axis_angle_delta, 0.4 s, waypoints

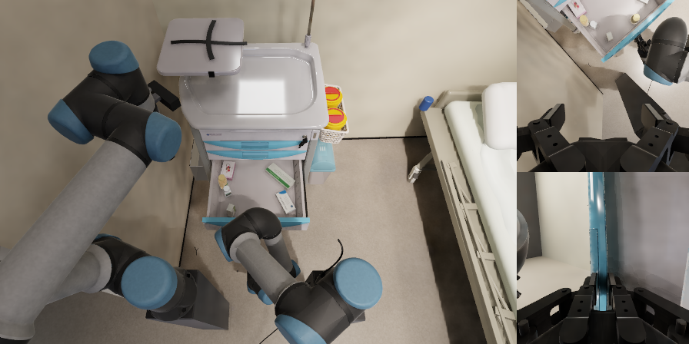R 309 13 -321, 74 -1 68, 68 1 -74, 12. L 327 251 307, 0 1 -100, -66 -75 0, 85. Camera -123 -28 938, 51 2 -86, 0 -100 -2

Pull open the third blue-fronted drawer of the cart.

right position: -1.4 0.0 -0.3; rotation: -0.56 0.81 0.19 0.9; gripper: 0.0
